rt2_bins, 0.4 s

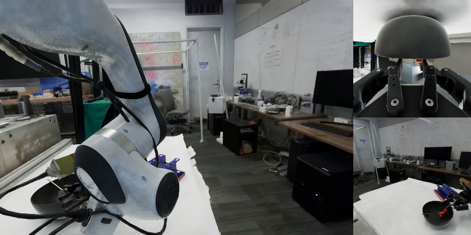R 512 107 88, 48 83 -27, -87 50 0, 40. Camera 102 -216 362, 97 7 -22, 6 -100 -5

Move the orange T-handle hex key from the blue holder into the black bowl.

0 125 127 133 129 129 128 140
